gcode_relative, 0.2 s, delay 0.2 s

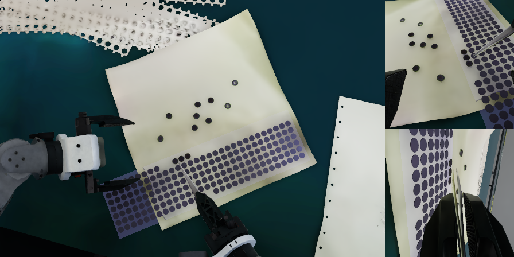R 184 -48 41, 77 51 -38, 32 19 93, 6. L 252 62 86, 15 -88 -45, -99 -11 -11, 81. Camera 142 -25 858, 19 -1 -98, 1 -100 1

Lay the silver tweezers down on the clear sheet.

T1 G91 G1 X-1.8 Y0.1 Z-1.1 A0.0 B0.0 C0.0 S5.0
T2 G91 G1 X0.0 Y0.0 Z0.0 A0.0 B0.0 C0.0 S82.2
